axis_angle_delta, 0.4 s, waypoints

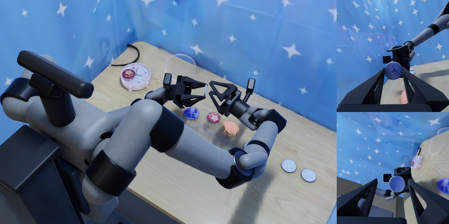R 482 -126 195, 12 98 13, 27 10 -96, 74. L 468 -97 180, 23 -88 41, -87 -37 -32, 43. Camera -330 -496 1177, 52 35 -78, 56 -83 0

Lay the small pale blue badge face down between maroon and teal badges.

right position: 0.0 -0.1 0.0; rotation: -0.04 0.98 0.22 0.1; gripper: 7.4
left position: 0.3 0.1 0.6; rotation: -0.37 -0.85 0.38 0.9; gripper: 0.0
